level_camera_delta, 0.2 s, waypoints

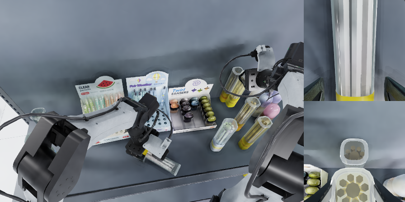R 333 518 482, -16 66 73, 98 3 19, 38. L -17 692 276, 22 97 -13, -51 0 -86, 67. Camera 708, 0 81 59, 100 0 0

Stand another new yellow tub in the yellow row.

R500525512499503499462 L499502499500500501499
